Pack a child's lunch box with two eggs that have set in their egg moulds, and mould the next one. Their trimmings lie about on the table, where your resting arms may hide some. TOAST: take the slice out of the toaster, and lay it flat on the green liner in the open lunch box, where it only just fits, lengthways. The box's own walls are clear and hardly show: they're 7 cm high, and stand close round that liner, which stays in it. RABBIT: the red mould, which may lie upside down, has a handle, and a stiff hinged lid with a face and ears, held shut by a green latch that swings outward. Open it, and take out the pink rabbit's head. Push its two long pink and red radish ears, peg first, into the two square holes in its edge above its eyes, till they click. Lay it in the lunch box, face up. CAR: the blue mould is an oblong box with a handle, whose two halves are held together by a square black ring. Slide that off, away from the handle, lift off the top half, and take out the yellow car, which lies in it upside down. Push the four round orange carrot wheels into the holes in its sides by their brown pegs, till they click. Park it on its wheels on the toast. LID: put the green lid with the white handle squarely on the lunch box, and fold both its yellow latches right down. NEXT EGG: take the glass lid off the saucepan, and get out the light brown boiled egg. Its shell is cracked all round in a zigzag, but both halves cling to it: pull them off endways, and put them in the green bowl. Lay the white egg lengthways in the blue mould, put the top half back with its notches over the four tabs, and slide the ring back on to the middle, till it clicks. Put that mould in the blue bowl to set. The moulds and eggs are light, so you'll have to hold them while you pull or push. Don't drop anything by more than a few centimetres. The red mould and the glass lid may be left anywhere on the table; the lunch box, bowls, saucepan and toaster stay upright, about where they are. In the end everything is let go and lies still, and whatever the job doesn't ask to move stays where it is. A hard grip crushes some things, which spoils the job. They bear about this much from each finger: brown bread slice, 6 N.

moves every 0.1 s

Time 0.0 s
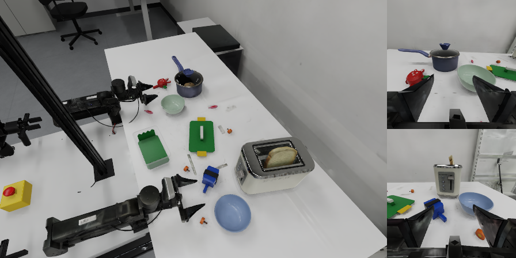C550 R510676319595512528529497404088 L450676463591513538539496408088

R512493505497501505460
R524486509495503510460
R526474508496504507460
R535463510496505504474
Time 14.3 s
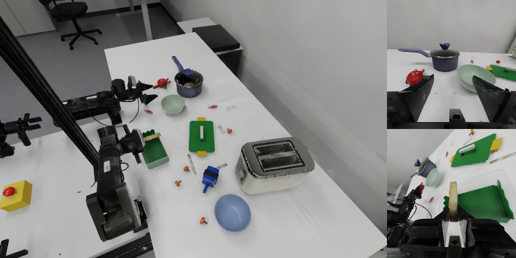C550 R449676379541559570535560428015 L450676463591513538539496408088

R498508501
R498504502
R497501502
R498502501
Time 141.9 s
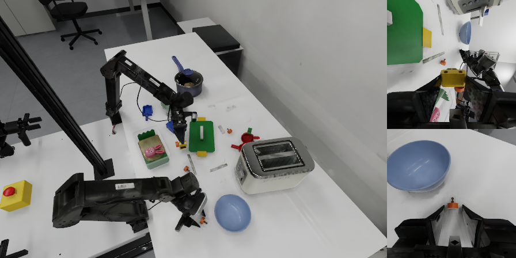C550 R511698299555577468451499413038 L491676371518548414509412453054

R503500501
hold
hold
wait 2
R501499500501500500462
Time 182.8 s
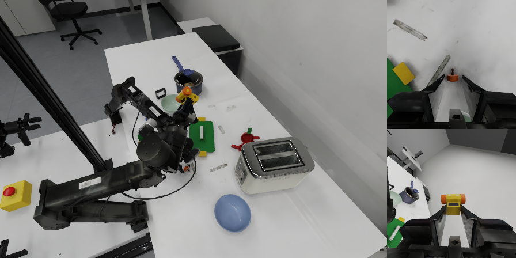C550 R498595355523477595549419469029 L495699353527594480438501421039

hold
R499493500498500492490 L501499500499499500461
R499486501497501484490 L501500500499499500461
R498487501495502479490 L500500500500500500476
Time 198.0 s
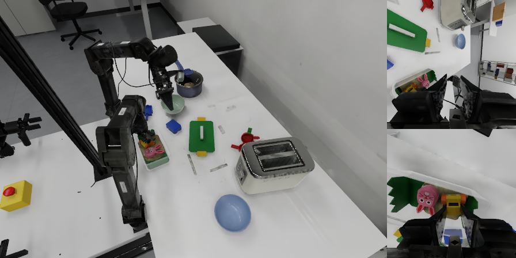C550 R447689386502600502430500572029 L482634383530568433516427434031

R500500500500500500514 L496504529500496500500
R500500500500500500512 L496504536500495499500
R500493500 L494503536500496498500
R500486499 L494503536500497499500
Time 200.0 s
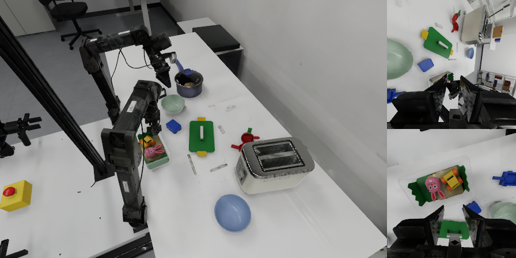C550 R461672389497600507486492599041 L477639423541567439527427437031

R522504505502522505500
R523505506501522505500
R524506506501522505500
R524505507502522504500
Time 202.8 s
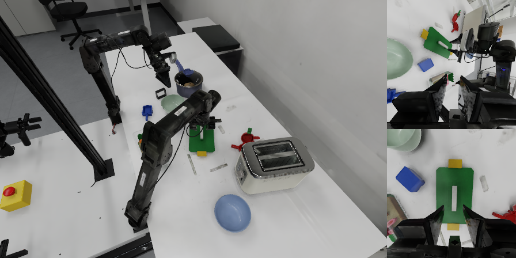C550 R512681398500597525600500501041 L477639423541567439527427437031

R503501504501504500500
R501501503
R501501503
R501500503
R501500503
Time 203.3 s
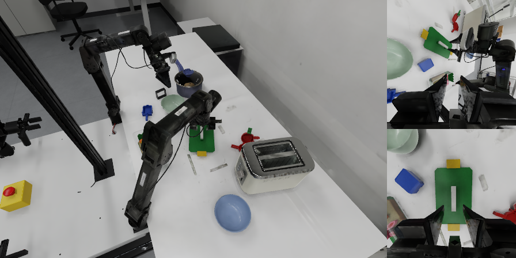C550 R513682398500597525600501499041 L477639423541567439527427437031

R502500502
R501500502
hold
hold
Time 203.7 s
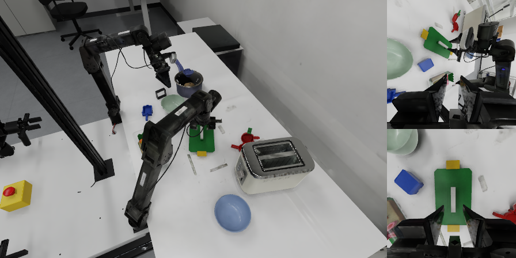C550 R513682398500597526600500498041 L477639423541567439527427437031

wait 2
R501508503500500500495
R500515505500500500495
R500517505
R499515504
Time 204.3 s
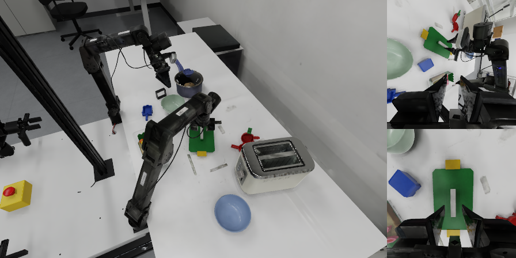C550 R513686400500597526600500498037 L477639423541567439527427437031

R500512504
R500511503
R500509501
R500508501
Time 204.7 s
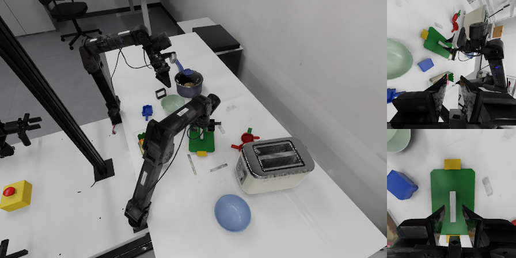C550 R513689401500596526600500498037 L477639423541567439527427437031

R499508501
R499509501
R499509501
R500506500
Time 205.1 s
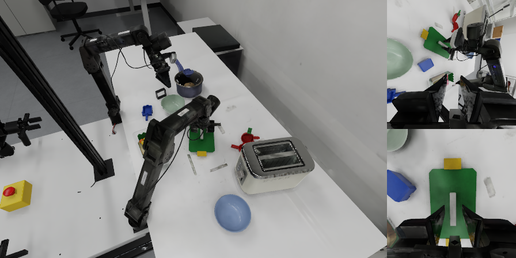C550 R513692402500596526600500498037 L477639423541567439527427437031

R500503500
R499502499
R499502499
hold
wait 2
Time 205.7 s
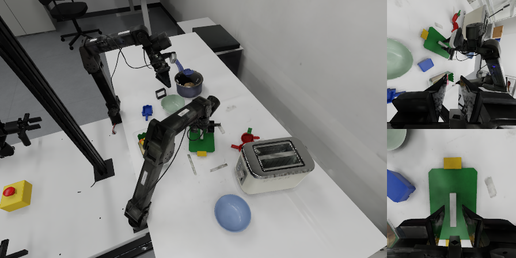C550 R513692402500597526600500498037 L477639423541567439527427437031

hold
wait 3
R500499500500500500463 L493504499504506495469
R500500500500500500463 L486509497507512491469
R500500500500500500477 L479514495509516487483
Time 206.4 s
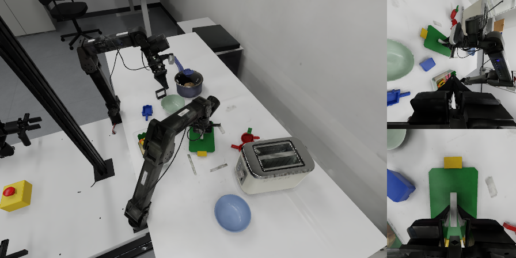C550 R513692402500597526600500498014 L473642423540568438517429432000

R500500500500500500487 L476518493509517486500
R500485500500500500487 L473519492508517486500
R500470500500500500487 L472519492508517487500
R500470500 L479513494506513490500
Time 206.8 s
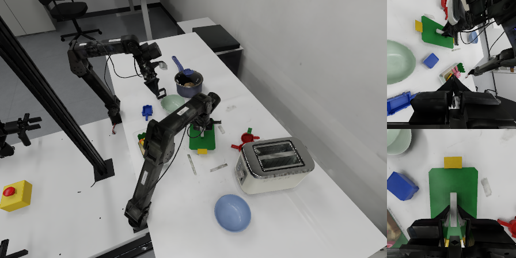C550 R514686402501597526600500498014 L462649420537569437493435424000

R490474494500497500490 L480512494505511491500
R480476489499494501490 L478515493506511491500
R477471489500492500490 L477515493506512491500
R472475489501491500490 L479514494506512491500
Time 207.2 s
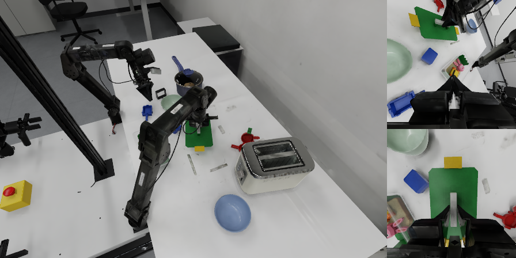C550 R507677399499597525600499504014 L453655417535569437476441423000

R468483487501491501490 L479515495506511491500
R464486486501491501490 L478515494506511490500
R476489492501494501490 L486510497504508493500
R475491494502495501490 L488508497505508493500
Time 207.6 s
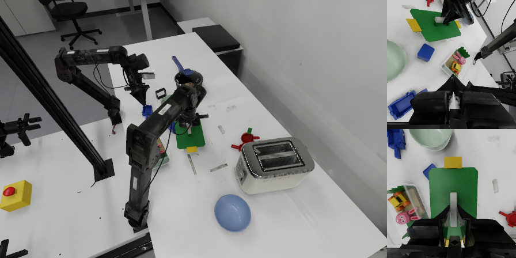C550 R496673394497597524599500514014 L446660416534569436461449423000

R470494491501494501490 L486511497505509493500
R463492488501493501490 L482512496506510492500
R475492494502495500490 L489508497505507494500
R476494494502496500490 L491506498505508494500
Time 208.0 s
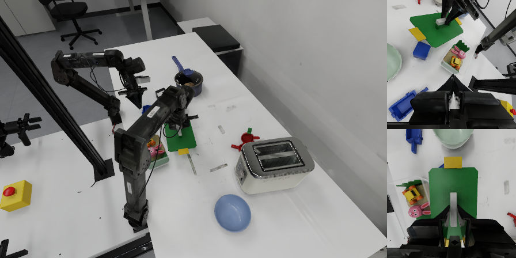C550 R485671390495597524598500521014 L440663414533570437449457425000

R471496491502495500490 L491507498505509493500
R463495489502493501490 L489508498506511492500
R476495494502496501490 L492506499504507495500
R476497494502496501490 L496503500502504498500
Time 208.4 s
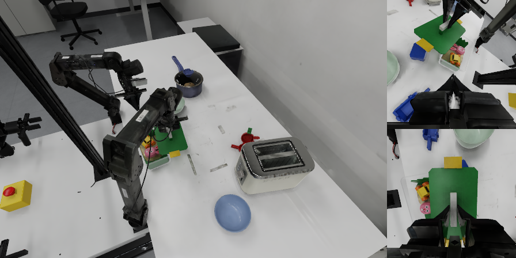C550 R475671386493597524596501528014 L437665413532571437439465429000

R470498491501495500490
R465496490501493500490
R476496494502495500490
R482497495502496500490
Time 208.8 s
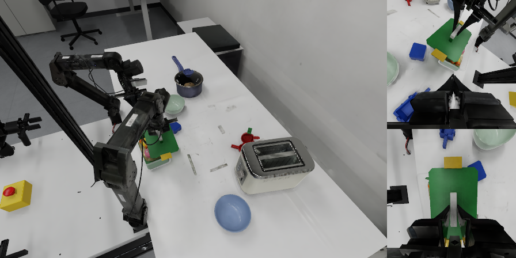C550 R464671383491597523594501535014 L437666414531571437438465430000

R483497495502496500490
R483496496501495500490
R487496497501496500490
R489497496501497500490
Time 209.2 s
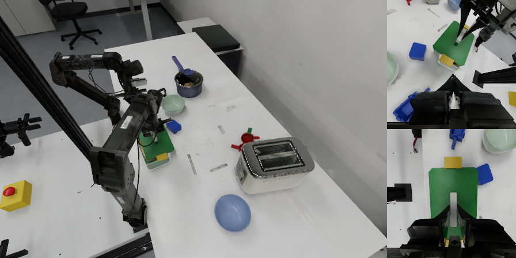C550 R458670381490597523592500540014 L437666414531571437438465430000

R491498496501497500490
R492498497
R493498498501498501490
R493497498501498501490
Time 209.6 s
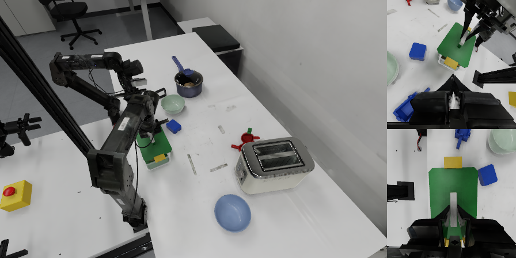C550 R456670380489597523590500543014 L437666414531571437438465430000

R492497498501498501490
R494497499
R497497499
R499497500
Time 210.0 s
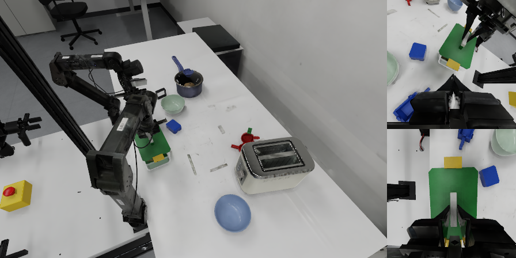C550 R454670379489597522590500544014 L437666414531571437438465430000

R499497500
R499497500
R499497500
R499497500
R499498500
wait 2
